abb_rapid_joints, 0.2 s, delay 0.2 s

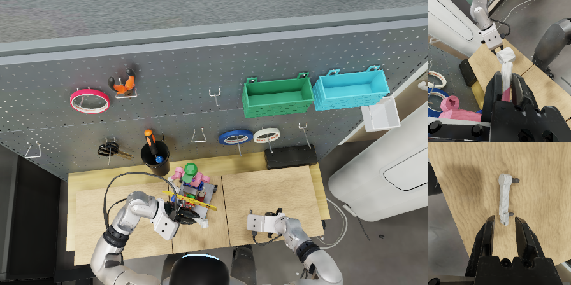R joints -33 -63 59 1 7 16 33, 249 -186 95, 25 27 -93, 97 -5 25, 26. L joints -29 51 -9 -21 -17 -11 -82, 205 48 302, -6 -87 -50, -68 40 -62, 15. Camera 75 -10 1257, 36 2 -93, 8 -100 1
T_ROB_R: MoveAbsJ [-32.9,-62.9,59.5,0.8,7.3,16.4,33.2], vmax, fine, tool0;
T_ROB_R: g_MoveTo 25.7;
T_ROB_L: MoveAbsJ [-28.7,51.2,-9.4,-20.5,-17.0,-11.4,-81.6], vmax, fine, tool0;
T_ROB_L: g_MoveTo 14.6;

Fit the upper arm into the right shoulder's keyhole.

T_ROB_R: MoveAbsJ [-31.2,-68.5,58.7,-6.7,5.0,11.5,31.1], vmax, fine, tool0;
T_ROB_R: g_MoveTo 25.9;
T_ROB_L: MoveAbsJ [-29.3,51.3,-9.7,-20.6,-17.0,-10.7,-81.8], vmax, fine, tool0;
T_ROB_L: g_MoveTo 0.0;
